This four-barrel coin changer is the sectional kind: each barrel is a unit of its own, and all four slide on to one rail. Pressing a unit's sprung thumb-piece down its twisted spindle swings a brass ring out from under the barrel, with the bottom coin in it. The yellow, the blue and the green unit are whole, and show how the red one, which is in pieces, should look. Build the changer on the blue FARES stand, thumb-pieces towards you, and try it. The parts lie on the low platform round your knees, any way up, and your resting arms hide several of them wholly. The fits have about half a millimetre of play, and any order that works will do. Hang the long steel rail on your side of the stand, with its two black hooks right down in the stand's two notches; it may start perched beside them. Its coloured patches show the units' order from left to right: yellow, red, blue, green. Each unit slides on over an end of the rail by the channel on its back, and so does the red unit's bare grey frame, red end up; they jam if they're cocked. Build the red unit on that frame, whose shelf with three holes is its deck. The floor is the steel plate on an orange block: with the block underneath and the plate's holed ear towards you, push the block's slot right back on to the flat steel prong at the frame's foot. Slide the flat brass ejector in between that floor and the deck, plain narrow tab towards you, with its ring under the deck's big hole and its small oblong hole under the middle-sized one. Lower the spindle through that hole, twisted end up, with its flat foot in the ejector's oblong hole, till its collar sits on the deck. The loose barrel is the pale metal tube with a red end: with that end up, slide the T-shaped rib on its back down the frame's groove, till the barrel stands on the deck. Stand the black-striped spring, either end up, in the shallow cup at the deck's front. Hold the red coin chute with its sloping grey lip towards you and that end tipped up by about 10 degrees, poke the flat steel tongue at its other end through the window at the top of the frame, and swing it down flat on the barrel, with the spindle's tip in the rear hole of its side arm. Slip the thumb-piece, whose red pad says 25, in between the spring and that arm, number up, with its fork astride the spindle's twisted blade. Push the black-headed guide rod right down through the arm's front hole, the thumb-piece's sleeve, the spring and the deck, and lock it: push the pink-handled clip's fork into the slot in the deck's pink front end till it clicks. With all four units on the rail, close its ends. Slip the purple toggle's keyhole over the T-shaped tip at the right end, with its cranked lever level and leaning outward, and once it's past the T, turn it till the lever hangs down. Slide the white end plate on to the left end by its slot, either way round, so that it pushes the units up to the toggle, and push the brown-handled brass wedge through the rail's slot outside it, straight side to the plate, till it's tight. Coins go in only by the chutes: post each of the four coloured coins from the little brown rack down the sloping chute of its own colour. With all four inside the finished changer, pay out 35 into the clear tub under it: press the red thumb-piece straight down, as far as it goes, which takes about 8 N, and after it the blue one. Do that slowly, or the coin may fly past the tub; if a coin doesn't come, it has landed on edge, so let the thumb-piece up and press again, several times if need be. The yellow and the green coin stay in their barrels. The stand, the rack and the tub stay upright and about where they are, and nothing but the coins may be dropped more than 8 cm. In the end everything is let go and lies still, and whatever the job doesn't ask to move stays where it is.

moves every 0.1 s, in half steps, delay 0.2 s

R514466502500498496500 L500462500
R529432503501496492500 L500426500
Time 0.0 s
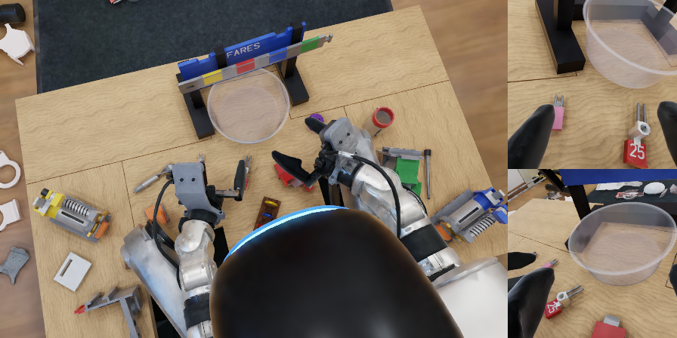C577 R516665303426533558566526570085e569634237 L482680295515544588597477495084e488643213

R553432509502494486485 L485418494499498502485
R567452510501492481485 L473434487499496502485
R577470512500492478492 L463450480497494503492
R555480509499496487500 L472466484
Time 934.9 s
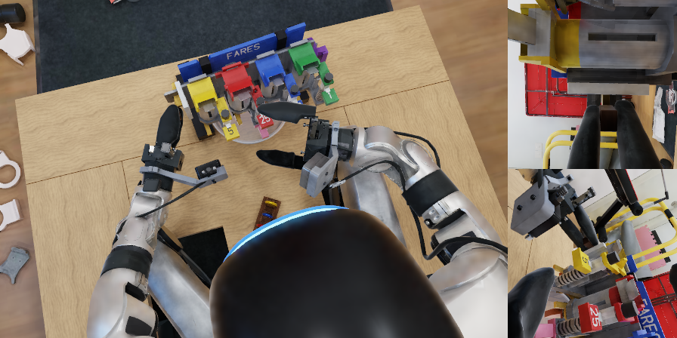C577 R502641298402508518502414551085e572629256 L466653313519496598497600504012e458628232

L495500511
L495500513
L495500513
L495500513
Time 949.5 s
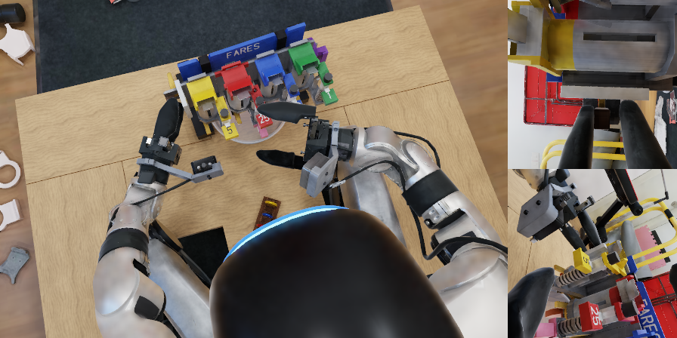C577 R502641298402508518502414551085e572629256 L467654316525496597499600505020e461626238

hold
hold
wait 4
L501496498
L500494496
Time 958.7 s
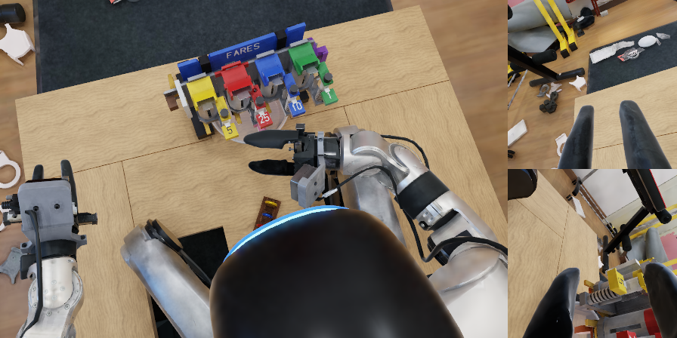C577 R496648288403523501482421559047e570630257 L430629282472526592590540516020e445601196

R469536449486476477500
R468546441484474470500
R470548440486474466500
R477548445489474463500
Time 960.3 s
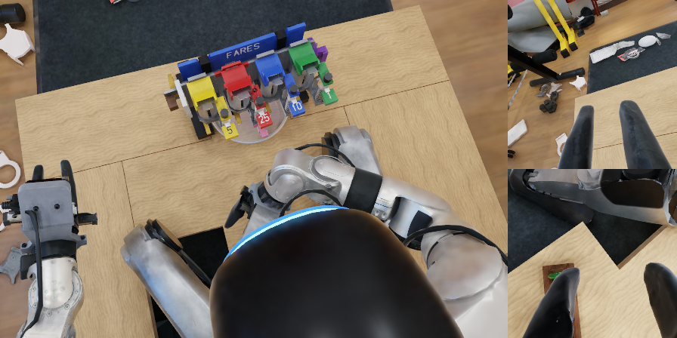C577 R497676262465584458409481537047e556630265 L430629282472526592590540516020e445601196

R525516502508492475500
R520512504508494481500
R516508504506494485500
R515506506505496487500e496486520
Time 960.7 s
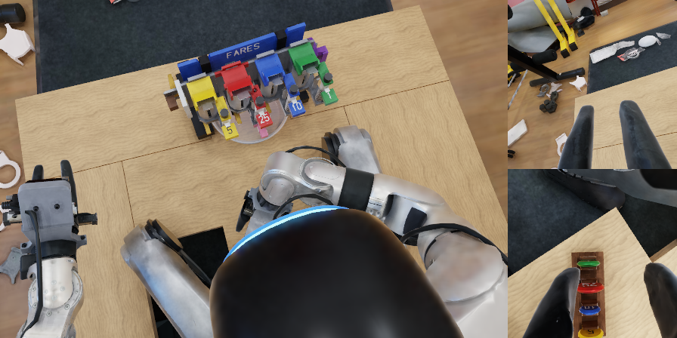C577 R501679262478589459406492533047e554629267 L430629282472526592590540516020e445601196

R515508506506496485500e495484522
R514508502503496486500
R508504497502498490500
hold
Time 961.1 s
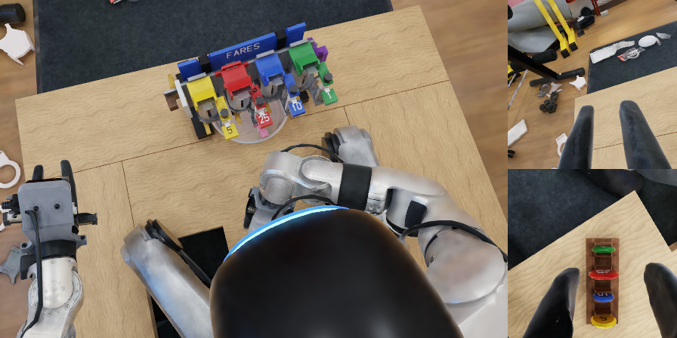C577 R504680263487592462405499531047e554627269 L430629282472526592590540516020e445601196

hold
R495498502
R495498502
hold
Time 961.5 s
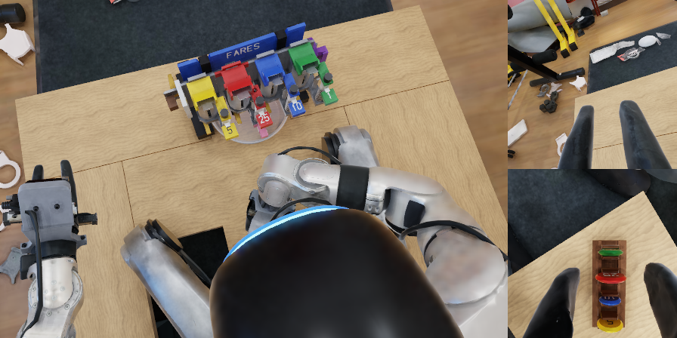C577 R504680263489592462405501531047e553627269 L430629282472526592590540516020e445601196

hold
hold
R495512496
R494522489
R496528490502502501500
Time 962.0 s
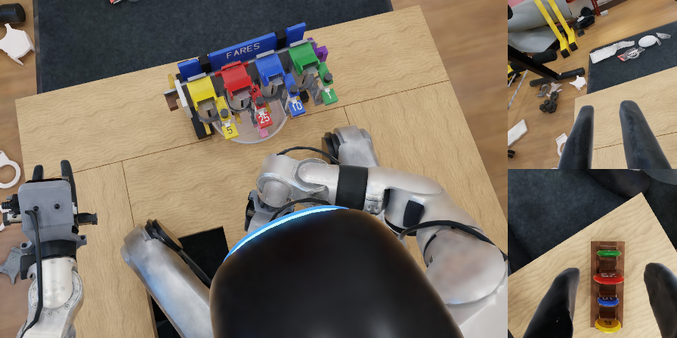C577 R504680263489592462405501531047e553627269 L430629282472526592590540516020e445601196

R499520491
R500518494
R500516494
R501518492
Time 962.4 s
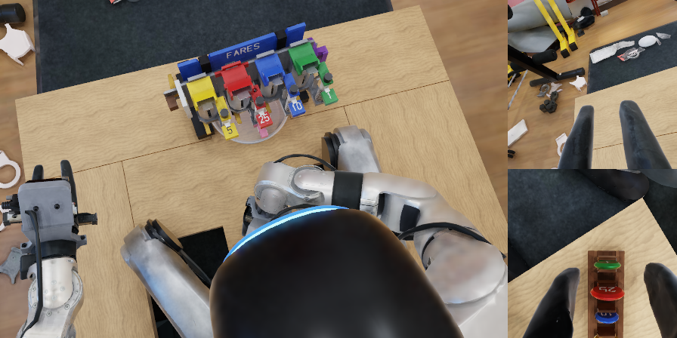C577 R503684261488592463405500532047e552628268 L430629282472526592590540516020e445601196

R499512493
R500514494e496498505
R500516494
R499516491
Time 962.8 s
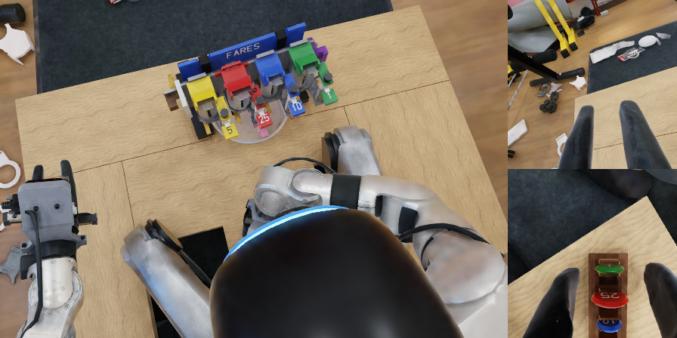C577 R503686260488592463405500531047e551629268 L430629282472526592590540516020e445601196

R502512494
R501504498
hold
hold
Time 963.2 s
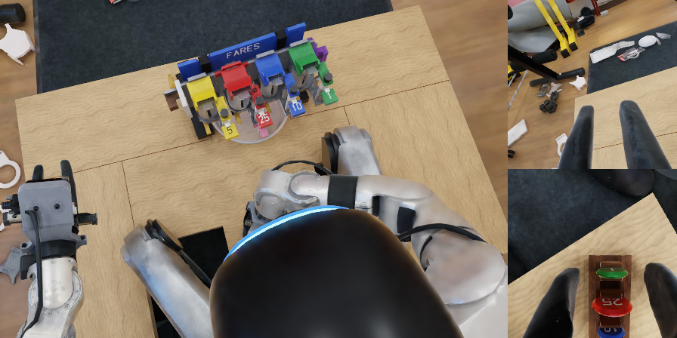C577 R503688260488593464405500531047e551629268 L430629282472526592590540516020e445601196

hold
R500502496
R500502494
R502502496500500500460
R502502496500500500460
R499500497500500500468
R501500498500500500479
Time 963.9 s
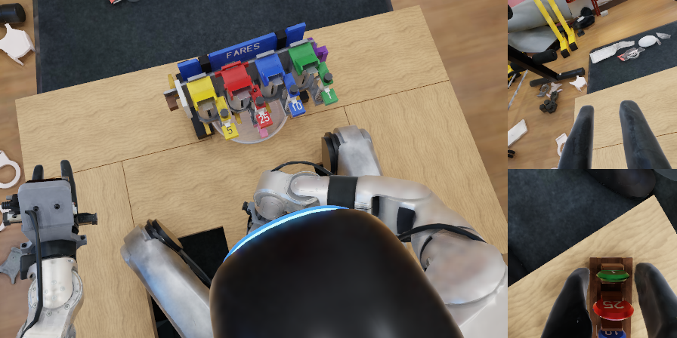C577 R503688259488592463405500531023e551629268 L430629282472526592590540516020e445601196

R501500498500500500479
R501500498500500500479
hold
hold
hold
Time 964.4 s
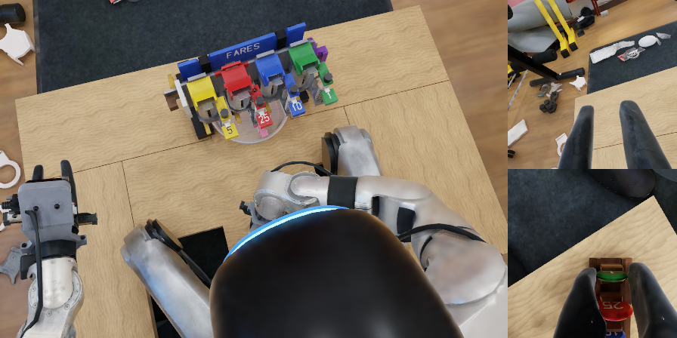C577 R503688259488592464405500531023e551629268 L430629282472526592590540516020e445601196

hold
R500492500
R500484500
R498472499
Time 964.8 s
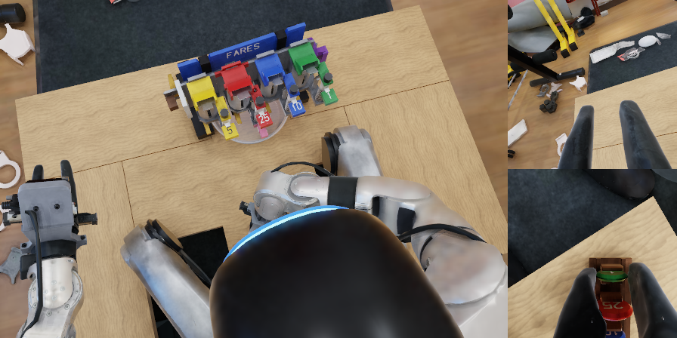C577 R503688259488592463405500531023e551629268 L430629282472526592590540516020e445601196

R499466502
R496446520506498507490
R493428538513496512490
R486424561523492518490
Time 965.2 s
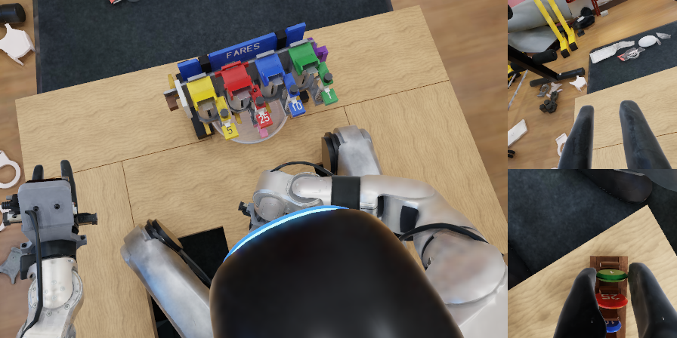C577 R503682259488593464405499530023e553627269 L430629282472526592590540516020e445601196

R480426574527488524490e519454544
R483430579531486525490e518450546
R482428570529484525490
R483426558529482525490
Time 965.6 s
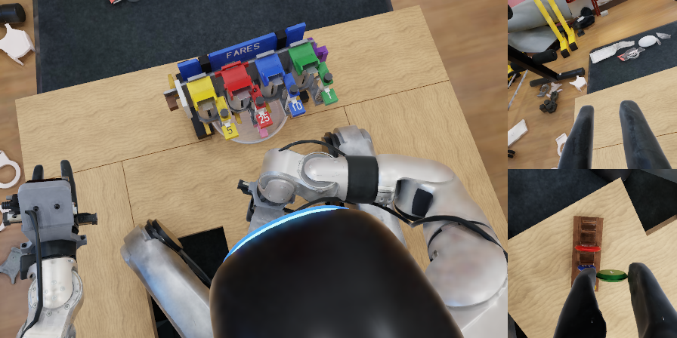C577 R502669274478596481404482520023e557620276 L430629282472526592590540516020e445601196

R483420562531482524490
R484416560534480523490
R485416557535480521490
R491416553537482520490
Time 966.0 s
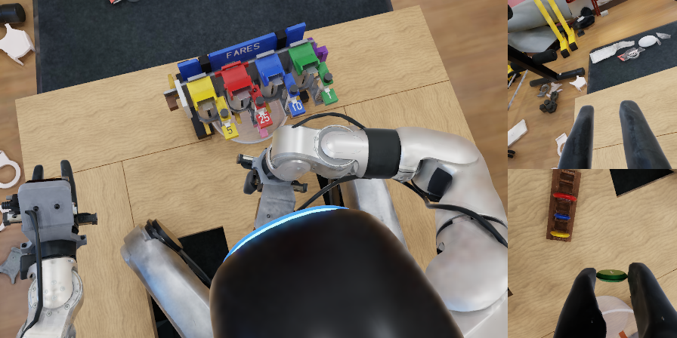C577 R500656283468595494405468504023e561613280 L430629282472526592590540516020e445601196

R494416552537482520490
R498420551539482516490e523448514
R504426554540482512490e521448511
R517442559542486504490
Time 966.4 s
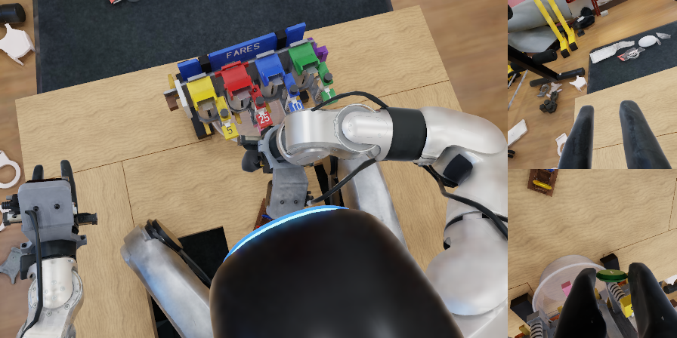C577 R500645290460591508409461488023e564607282 L430629282472526592590540516020e445601196

R527456565542490498490
R536468575542496493490
R544478578539498488490
R536486565530502491490
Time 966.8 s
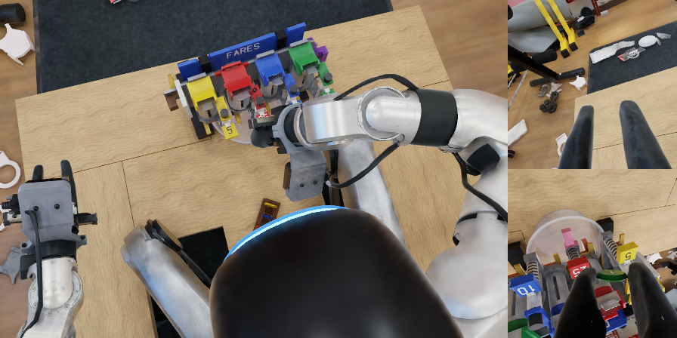C577 R506638300461588527410470470023e569599283 L430629282472526592590540516020e445601196

R543490563527504487490
R548492563526504485490
R552494562524504484490
R534494544517504490490
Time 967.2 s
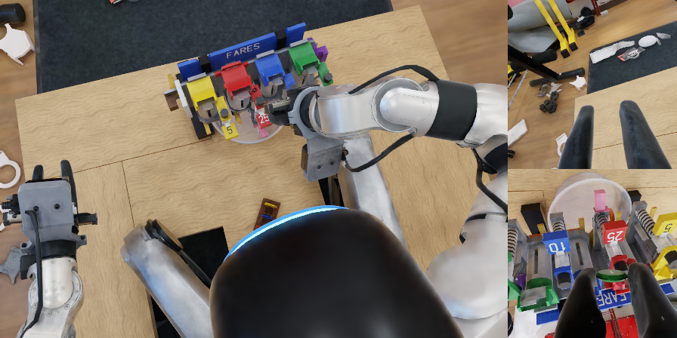C577 R513638309469586540408482466023e571596282 L430629282472526592590540516020e445601196

R530492538514504493490
R531490536514506493490
R533490535512506492490
R528490531512506492490
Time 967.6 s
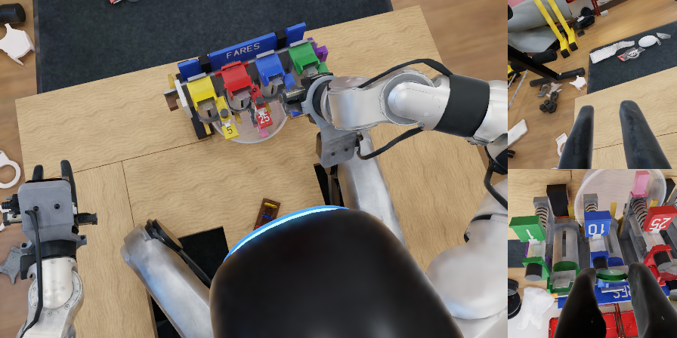C577 R518638314474585546407490465023e573595281 L430629282472526592590540516020e445601196

R525490530511504494490
R523490529510504496490
R522490526509506495490
R520490525508506497490
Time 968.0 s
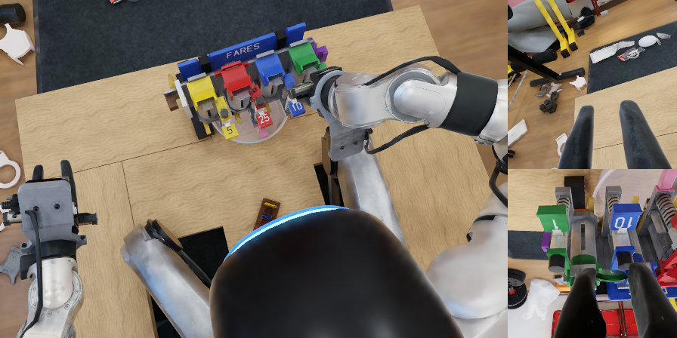C577 R521638316477584549407495464023e574594281 L430629282472526592590540516020e445601196

R522490526508506497490
R518488525508506497490
R513488521507504499490
R508488516506504500490
